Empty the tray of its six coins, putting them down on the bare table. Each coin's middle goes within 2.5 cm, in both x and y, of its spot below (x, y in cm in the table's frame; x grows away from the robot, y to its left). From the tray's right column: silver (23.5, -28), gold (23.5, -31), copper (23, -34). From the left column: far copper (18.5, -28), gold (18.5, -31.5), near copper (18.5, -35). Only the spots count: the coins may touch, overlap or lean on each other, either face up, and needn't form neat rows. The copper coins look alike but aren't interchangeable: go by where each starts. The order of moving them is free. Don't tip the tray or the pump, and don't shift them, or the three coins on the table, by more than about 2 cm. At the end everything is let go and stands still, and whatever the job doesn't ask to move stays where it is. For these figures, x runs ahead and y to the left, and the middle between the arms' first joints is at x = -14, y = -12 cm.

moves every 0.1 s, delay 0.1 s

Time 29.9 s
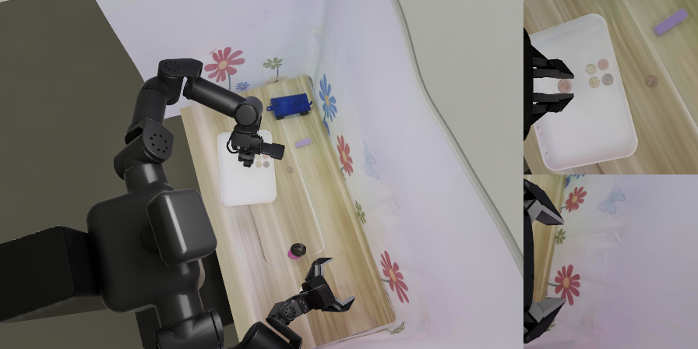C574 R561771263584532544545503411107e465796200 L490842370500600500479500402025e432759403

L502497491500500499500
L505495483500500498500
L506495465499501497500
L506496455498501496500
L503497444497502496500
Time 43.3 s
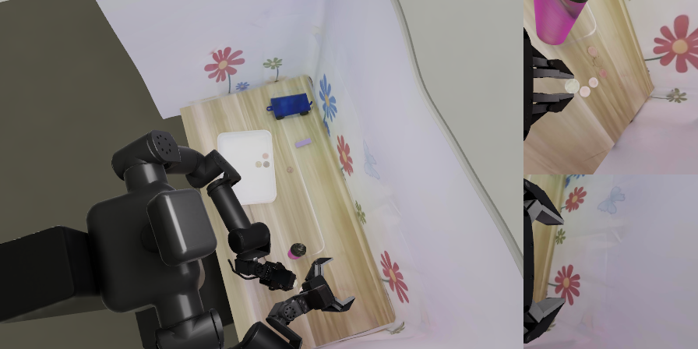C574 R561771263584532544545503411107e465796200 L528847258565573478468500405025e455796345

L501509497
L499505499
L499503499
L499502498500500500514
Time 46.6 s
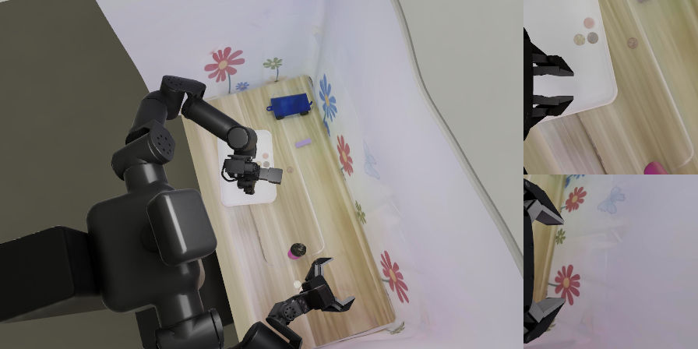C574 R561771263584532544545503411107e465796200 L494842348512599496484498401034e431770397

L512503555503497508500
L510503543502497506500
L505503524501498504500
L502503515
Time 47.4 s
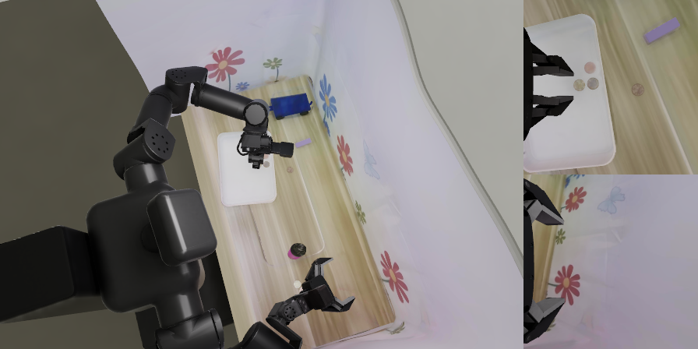C574 R561771263584532544545503411107e465796200 L498845370500600500488500401034e437765399

hold
hold
L500511501
L500523501
L499524498
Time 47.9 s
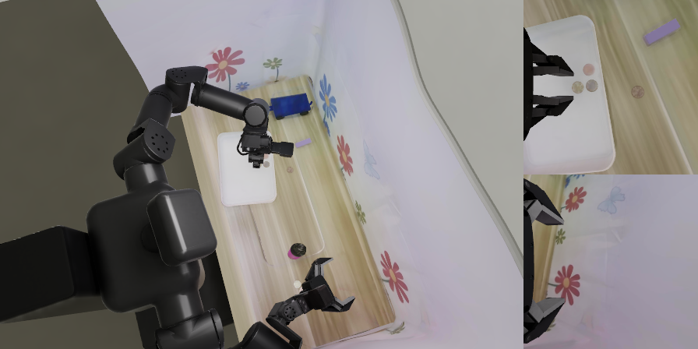C574 R561771263584532544545503411107e465796200 L498848371501600501488501401034e437765399

L500518498
L500512499e504498501
L499508499e504495502
L499504502
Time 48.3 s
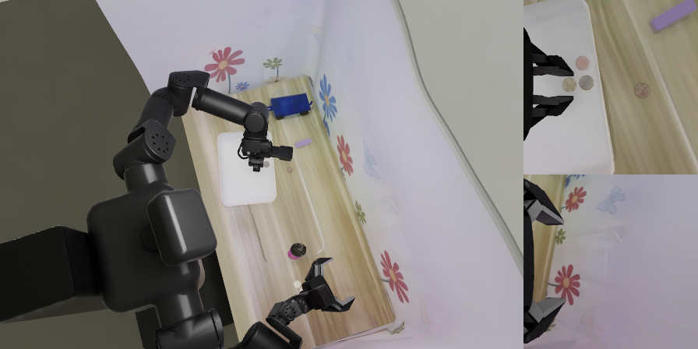C574 R561771263584532544545503411107e465796200 L498855370500600500488500401034e438767398

L500503501
L500501501500500500495
L500501501500500500495
L500501501500500500490
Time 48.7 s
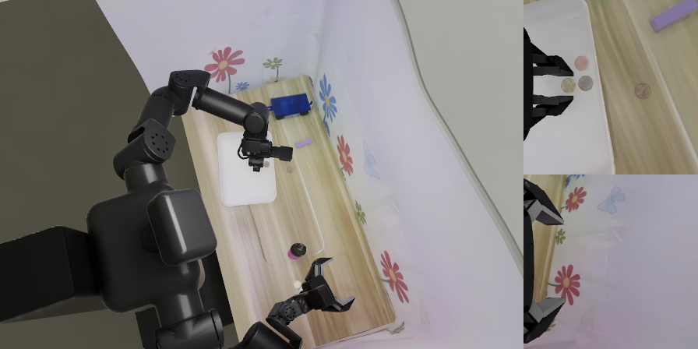C574 R561771263584532544545503411107e465796200 L498855370500600500488500401033e438767398

L499501501500500501490
L499502501500500501490
L499502500500500500490
L498502500500500500495
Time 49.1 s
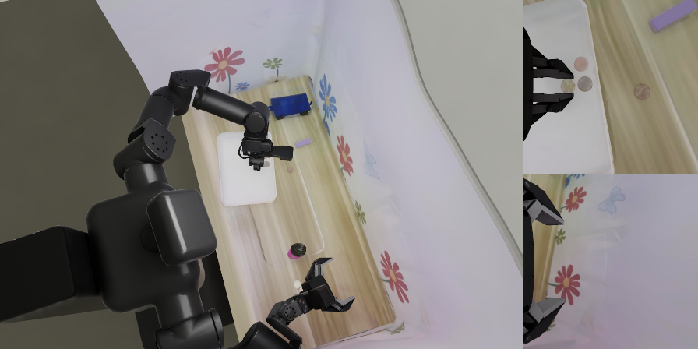C574 R561771263584532544545503411107e465796200 L498855370500600500488500401025e438767398

L498502500500500500495
L498498500500500501495
L498494500500500501505
L500484500
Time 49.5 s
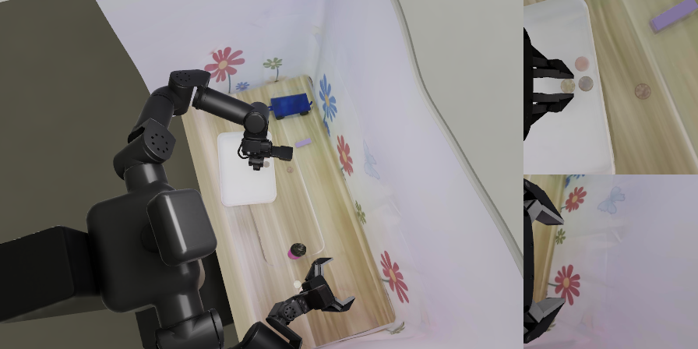C574 R561771263584532544545503411107e465796200 L498855370500600500488500401025e438766398

L501475501
L502472502e499482510
L502472502e500481510
L501483502
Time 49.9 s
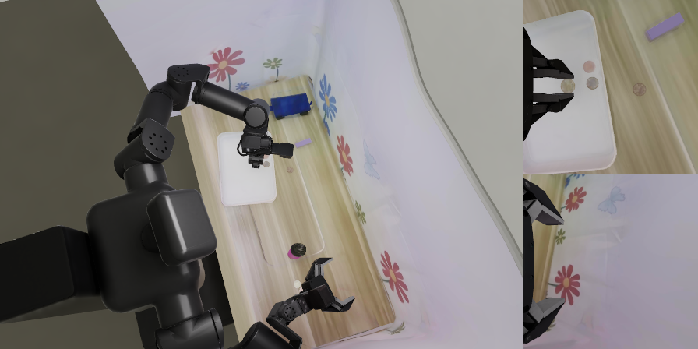C574 R561771263584532544545503411107e465796200 L498845370499600499488499401025e438762401

L501494501
hold
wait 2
L504497493500500498500
L508495485500500496500
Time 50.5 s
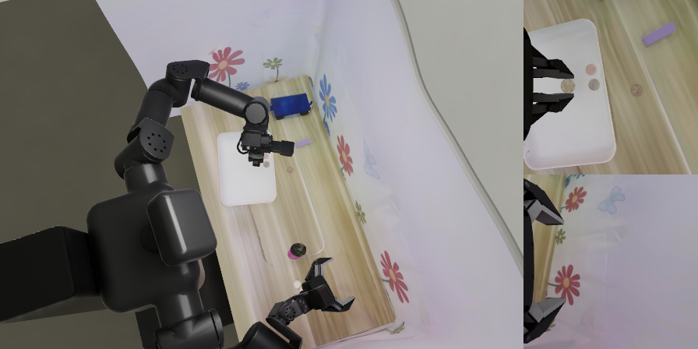C574 R561771263584532544545503411107e465796200 L498842370500600500488500401025e438760402

L510494469499500494500
L511495458498501492500
L507497446498502491500
L504498442498502490500
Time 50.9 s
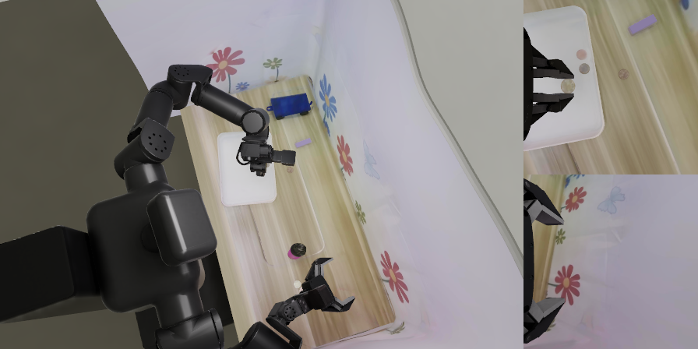C574 R561771263584532544545503411107e465796200 L503840357511599500488501401025e438763400

L498499438497503490500
L496500439498503490500
L494501437498504490500
L493501437497504490500
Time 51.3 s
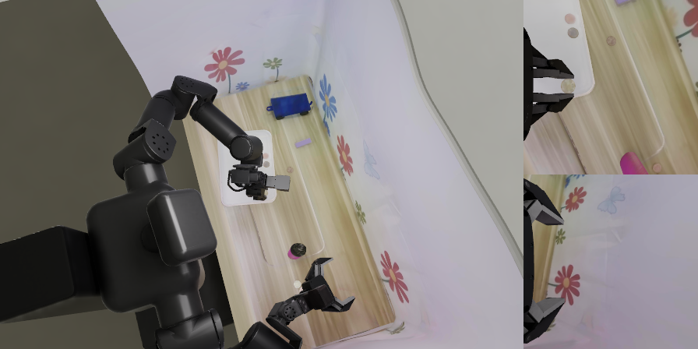C574 R561771263584532544545503411107e465796200 L504839334526596498486502401025e438771395

L493501437496503490500
L494501437497502490500
L495501437497501490500e497535462
L496502437496501490500e495534458
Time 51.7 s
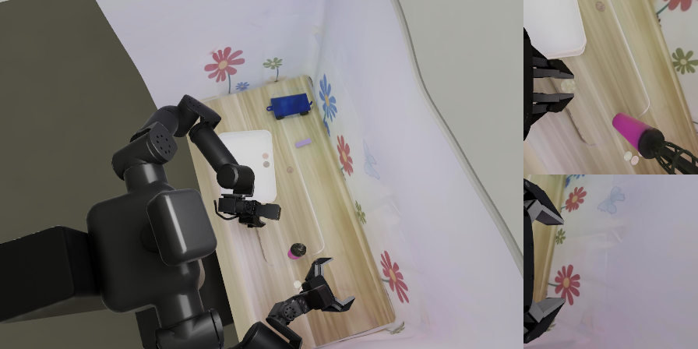C574 R561771263584532544545503411107e465796200 L503839310542591495483502401025e439783383

L500503438496500491500
L503503439497500491500
L511503441498499491500
L515505443498498492500e502520447
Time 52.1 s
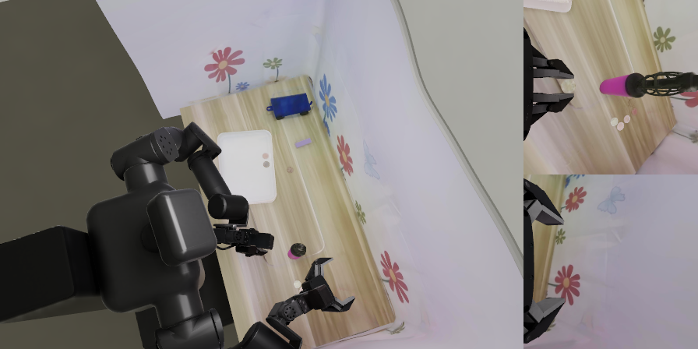C574 R561771263584532544545503411107e465796200 L505840286555583491484501401025e439795366

L526505449498498492500e505515448
L532507454498497492500
L544508466499497491500
L548510473499498492500
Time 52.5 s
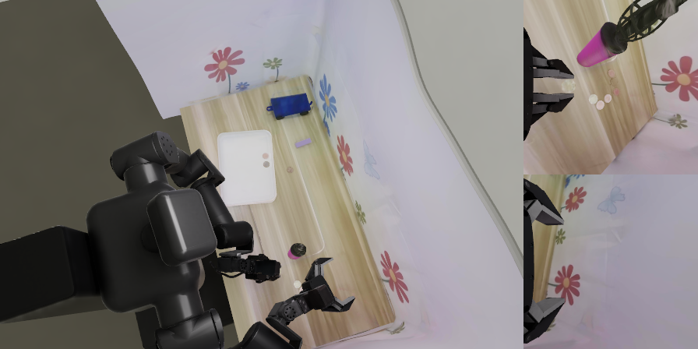C574 R561771263584532544545503411107e465796200 L517842266566574492487500401025e443800346

L552511487499497492500
L549514494499498492500
L537516502501499493500
L526516505501499495500
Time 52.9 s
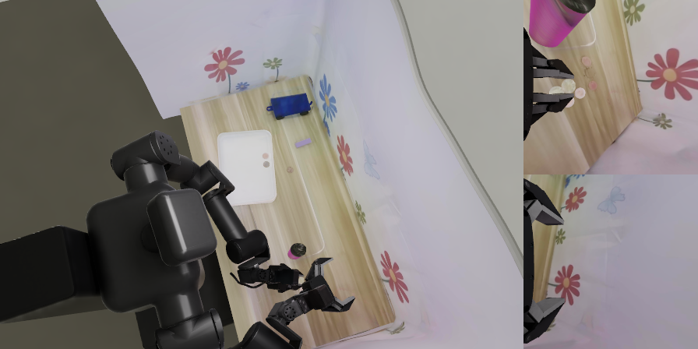C574 R561771263584532544545503411107e465796200 L536847260575566492490499401025e451798337

L514512504
L506506502
L502502499
L501501499
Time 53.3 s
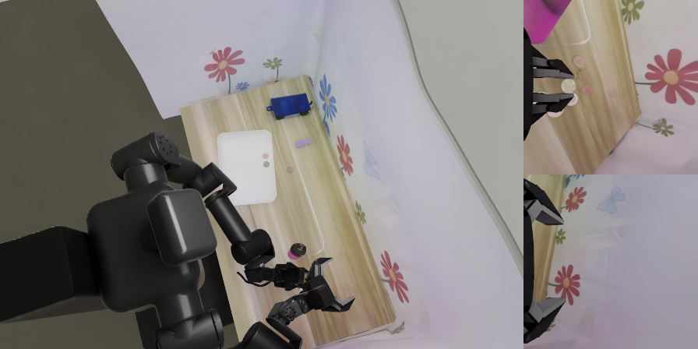C574 R561771263584532544545503411107e465796200 L541851262577564493491500400025e453798335

L501501499500500499514
L500500499500500499509e504498503
L500500498499501500505e504498503
hold
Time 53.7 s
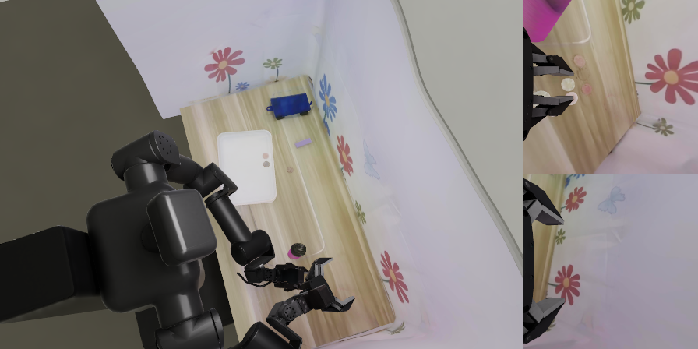C574 R561771263584532544545503411107e465796200 L541851261577563493491500400034e454797335

hold
hold
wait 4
L494494496501500501500
L489488492501501502500
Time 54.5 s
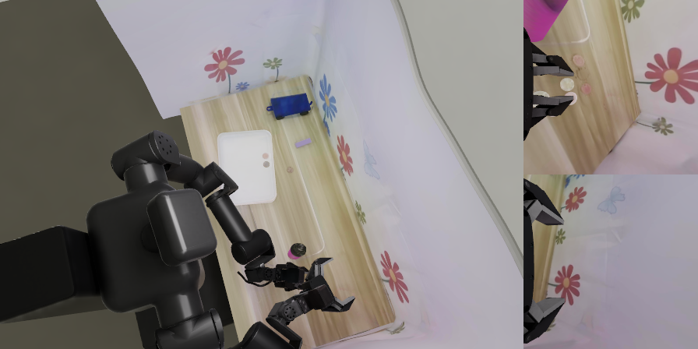C574 R561771263584532544545503411107e465796200 L541851261577564492490500400034e454797336

L475483489501504504500
L463481491502506505500
L451484499502508505500
L445487506502509505500
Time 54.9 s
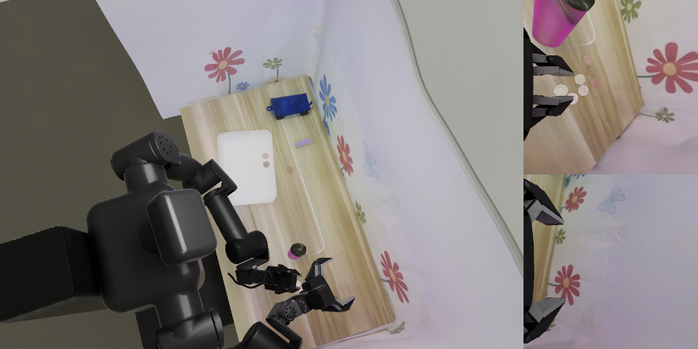C574 R561771263584532544545503411107e465796200 L530844259573568490484503401034e452798340

L446491519502510506500
L450492527502510507500
L458494539504509508500
L463495543504508509500
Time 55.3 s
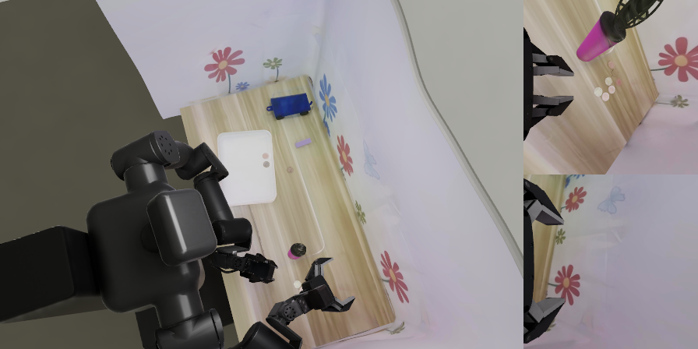C574 R561771263584532544545503411107e465796200 L509841268563576483470504405034e444797355

L473495551505506510500e482489537
L478496554506505512500e484488533
L484497556506503514500
L489498557507502515500
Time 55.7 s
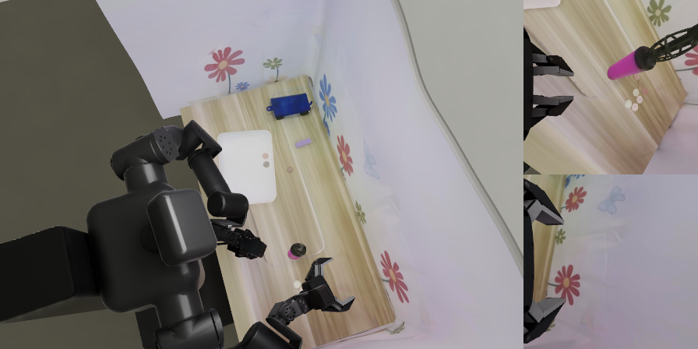C574 R561771263584532544545503411107e465796200 L496840289547587484459505409034e439792371

L496498560508500514500
L498499561508499513500
L501500562507500512500
L503500562507500511500
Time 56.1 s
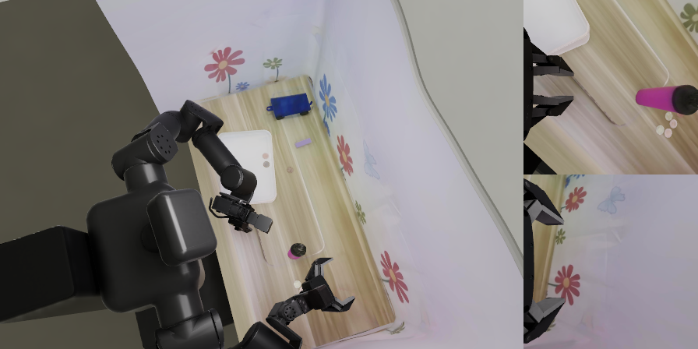C574 R561771263584532544545503411107e465796200 L492840313526596492456505410034e441783383

L507500562506501509500
L508501560504502508500
L510501561503502505500
L511501561502503503500e497471521
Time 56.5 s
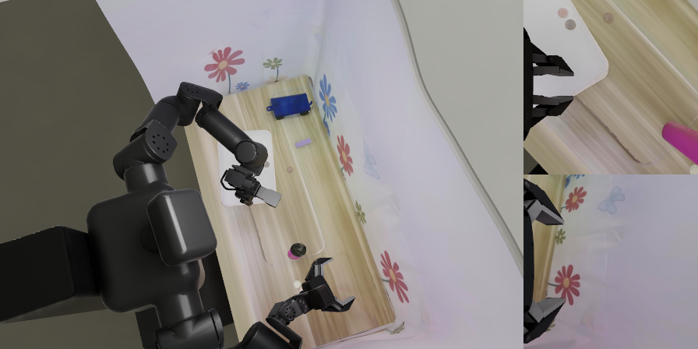C574 R561771263584532544545503411107e465796200 L494841337512599498452504412034e442772393

L512501560501504503500e497471520
L514500561502505502500
L515501557501505503500
L516502555501506504500
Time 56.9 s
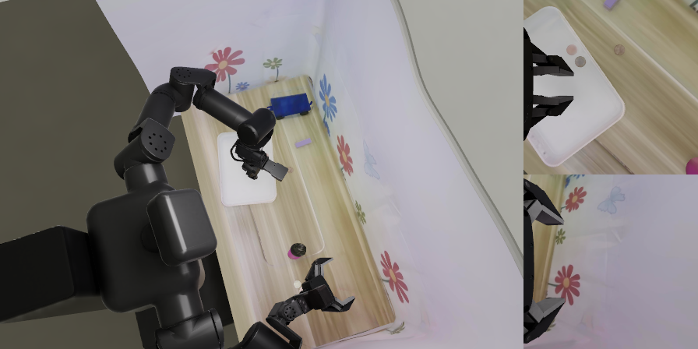C574 R561771263584532544545503411107e465796200 L499842361507600498446502416034e440762400

L513504547502506504500e509470511
L510505542503505505500e511474508
L505505528503502504500
L502504514
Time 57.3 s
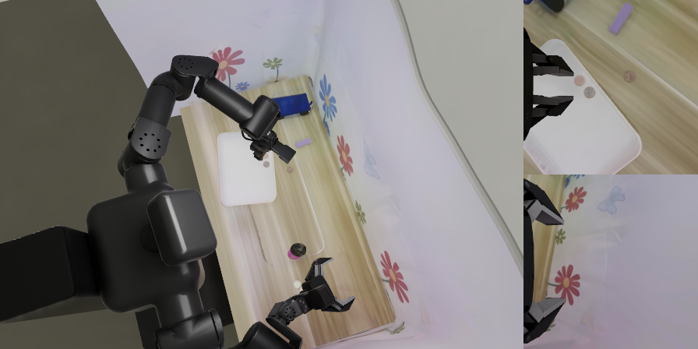C574 R561771263584532544545503411107e465796200 L504843378501600499441500419034e443753404

L500503504
hold
hold
hold
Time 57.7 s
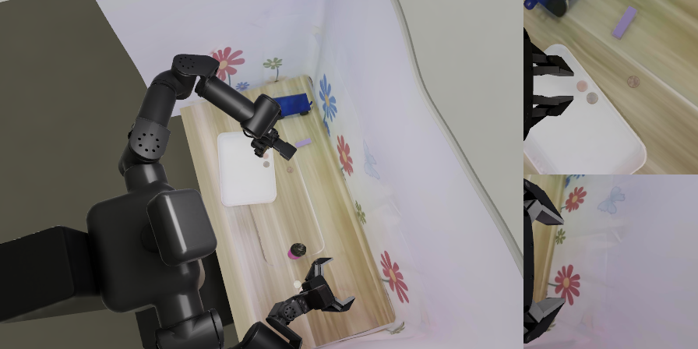C574 R561771263584532544545503411107e465796200 L504844380500600500441500420034e443752404

hold
L501513500500501500500
L501525500
L497526497
L497521498
L499514499
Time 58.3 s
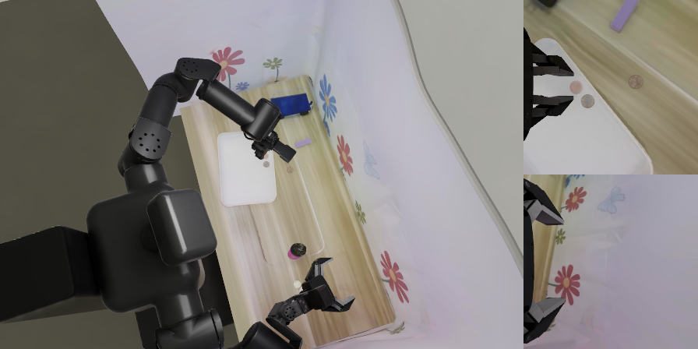C574 R561771263584532544545503411107e465796200 L505852381501600500440501420034e444755403

L499510498
L499506498
L499504498
L500503498500500501495
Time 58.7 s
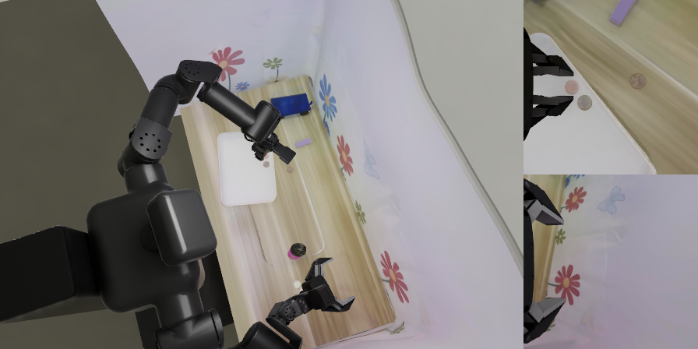C574 R561771263584532544545503411107e465796200 L504855381501600500440501420034e445756402

L500502498500500501495
L500502499500501500495
L500502499500501500490
L499502499500500500490
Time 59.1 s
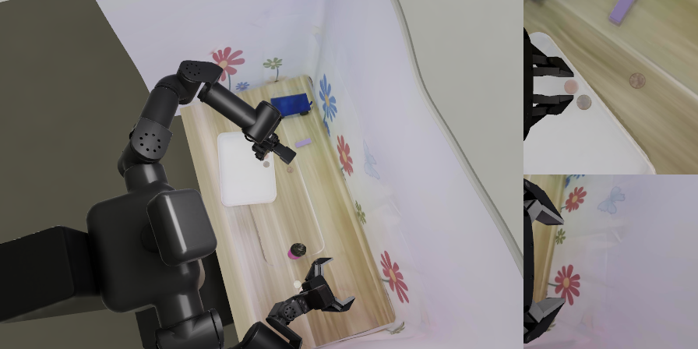C574 R561771263584532544545503411107e465796200 L505855380500600500440500420030e445756402

L499502500500500500490
L499502500500500500490
L498502500500500500495
L498502500501500500495
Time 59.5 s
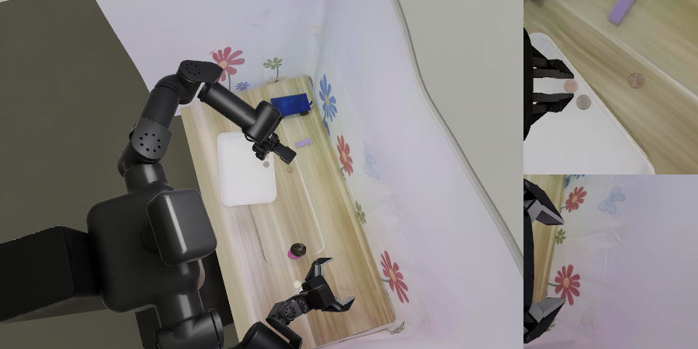C574 R561771263584532544545503411107e465796200 L505855380500600500440500420025e445756402

L498498500501500500495
L498494499500500500505
L499484498e501488504
L501475499e501484506
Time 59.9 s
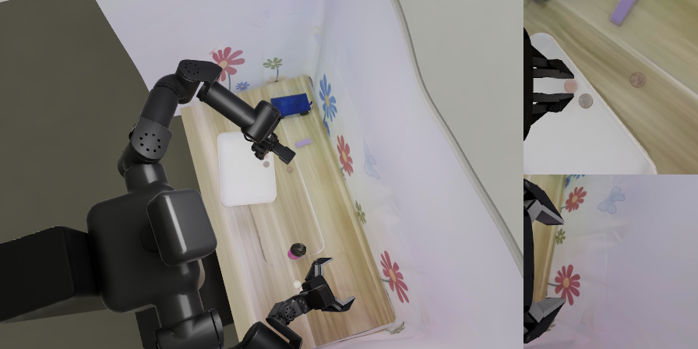C574 R561771263584532544545503411107e465796200 L504853380500600500440500420025e445755402

L503472502
L502472500
L501483499
L502494499
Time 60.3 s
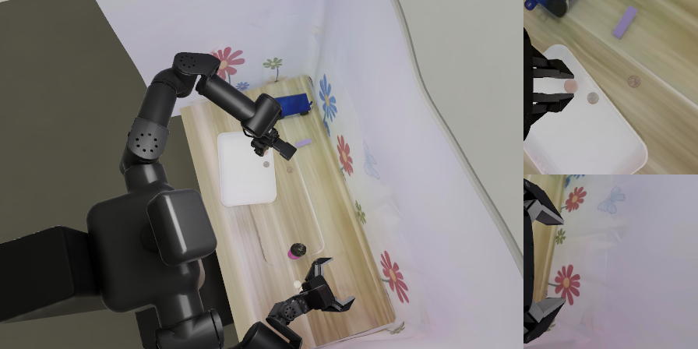C574 R561771263584532544545503411107e465796200 L504843380500600500440500420025e444750404

hold
hold
L500499491499499499500
L500497482499498498500
L499499468498497496500
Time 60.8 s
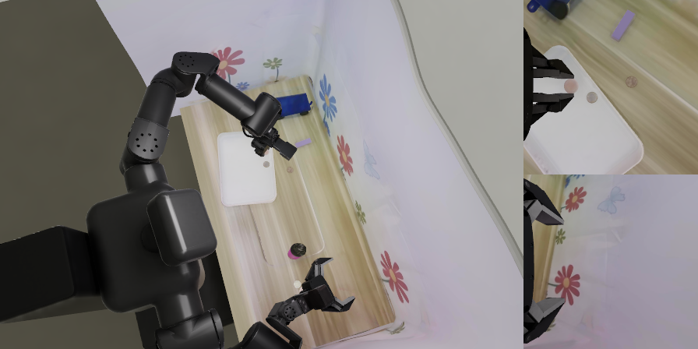C574 R561771263584532544545503411107e465796200 L504842379502600500441501419025e444751404

L497501457497496494500
L494503448496495494500
L492503443496495493500e498517493
L492503440496495493500e499515493
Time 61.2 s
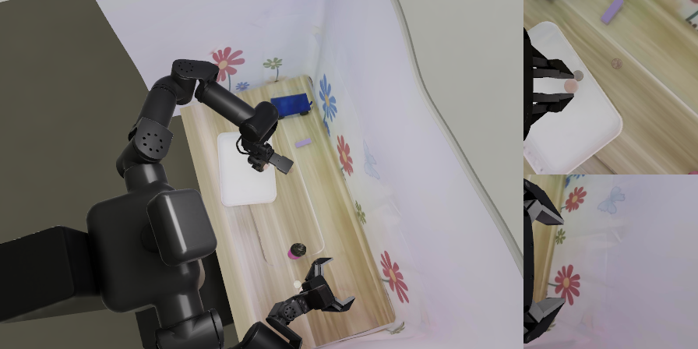C574 R561771263584532544545503411107e465796200 L503842361511599498447504415025e442758402

L490504442496495494500
L491504441495495493500
L490503441496496493500
L491502440496496493500
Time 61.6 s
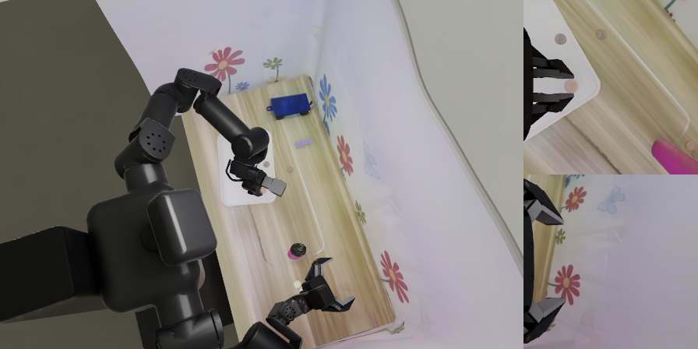C574 R561771263584532544545503411107e465796200 L501843339523597495456506411025e442765398

L492502439495496492500
L493502440495497492500
L494501439495497492500e496537468
L498501439495496492500e496538463
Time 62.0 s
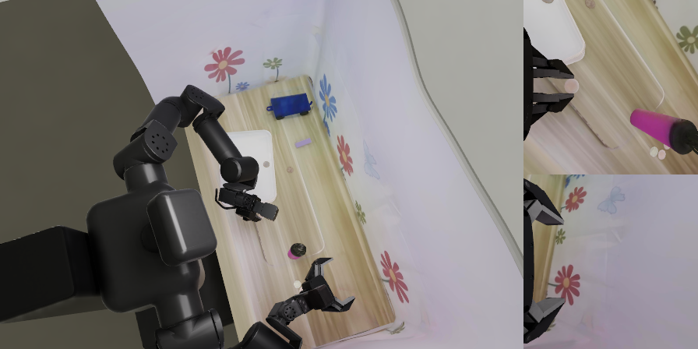C574 R561771263584532544545503411107e465796200 L500843316536593492462507408025e442777389

L499500439494495493500
L503500441495495493500
L505501442496495493500
L511501443496494494500
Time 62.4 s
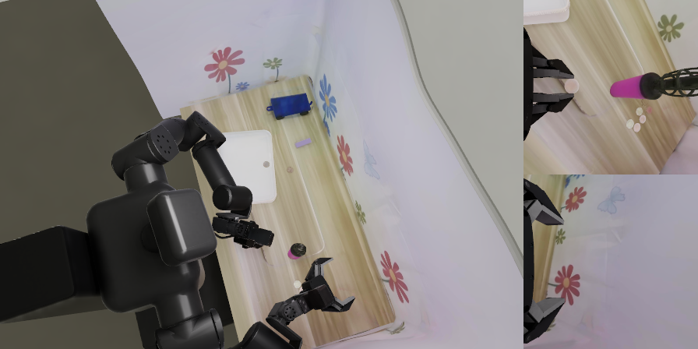C574 R561771263584532544545503411107e465796200 L502843292549587490470505405025e443790373

L515502444496494495500e501524445
L524503450497494495500e504519445
L530505455497493496500
L539509469497493495500
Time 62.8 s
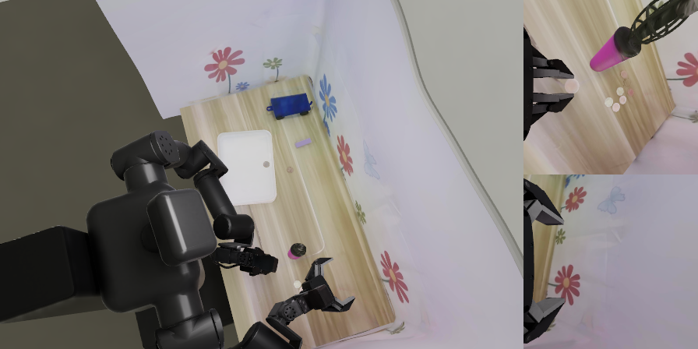C574 R561771263584532544545503411107e465796200 L510843271557582491479503402025e445798353

L541513480497494495500
L533517493499495496500
L523517499499497497500
L511513501
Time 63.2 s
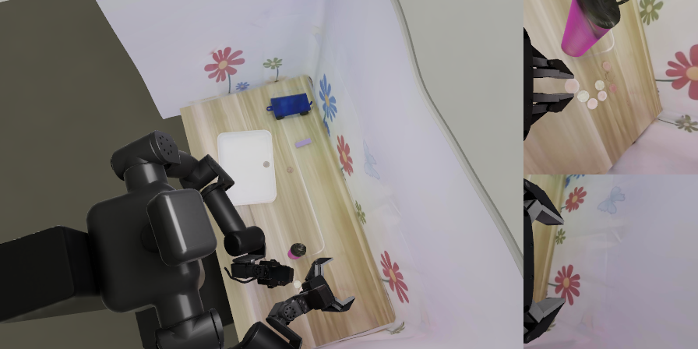C574 R561771263584532544545503411107e465796200 L525849264563577492487500401025e450798342

L504506501
L501502499
L501502499
L500501499500499499514
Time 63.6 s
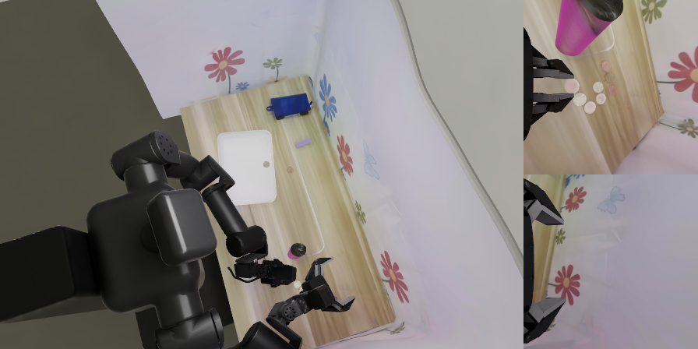C574 R561771263584532544545503411107e465796200 L527852264563577492488500401025e451798341

L500500498500499499509
L499500498500500500505
hold
hold
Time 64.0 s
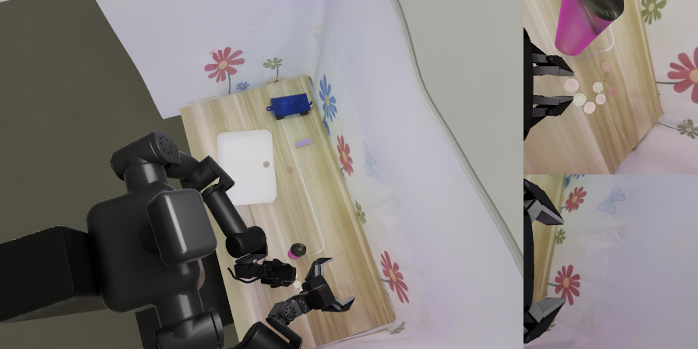C574 R561771263584532544545503411107e465796200 L527852264564576493489501401034e450798341

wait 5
L493495496
L487490493
L474485496499501502500
L464481502
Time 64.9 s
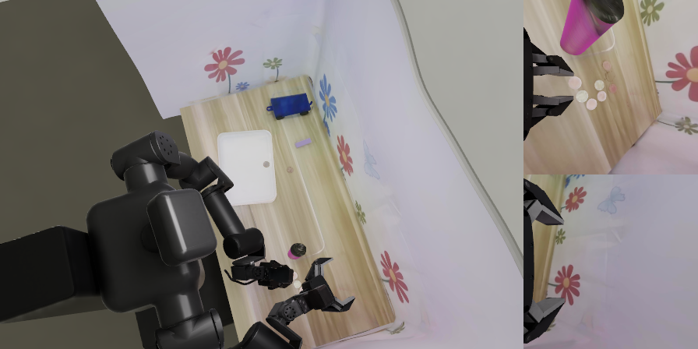C574 R561771263584532544545503411107e465796200 L523849263564577493489501401034e449799342

L461484519500502502500
L461487531500503503500
L472491546500501504500
L480493551500501504500e471493542
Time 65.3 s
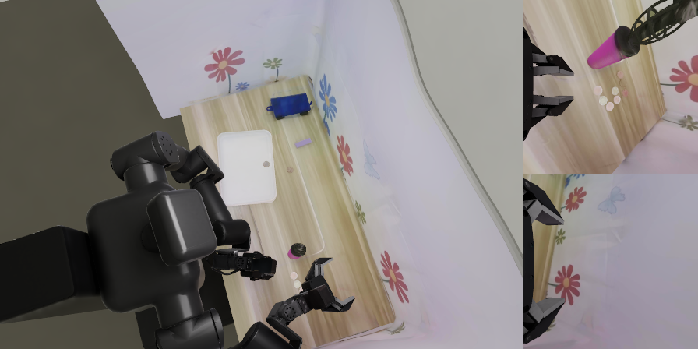C574 R561771263584532544545503411107e465796200 L508843272560579491486500401034e440799353

L490495557501499503500e473490540
L494497557500498505500
L501498559500497506500
L505498560501496505500
